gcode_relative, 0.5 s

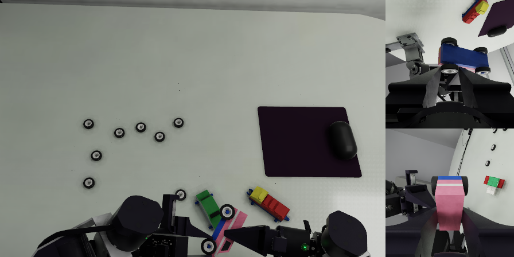R 160 -52 209, 14 99 -9, 24 -12 -96, 31. L 131 -6 230, 14 -79 -59, 97 -1 25, 27. Camera 23 16 885, 46 2 -89, 5 -100 1

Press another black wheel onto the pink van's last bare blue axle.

T1 G91 G1 X0.0 Y0.0 Z-0.1 A0.0 B0.0 C0.0 S16.6
T2 G91 G1 X1.4 Y1.4 Z-7.0 A0.0 B0.0 C0.0 S14.0
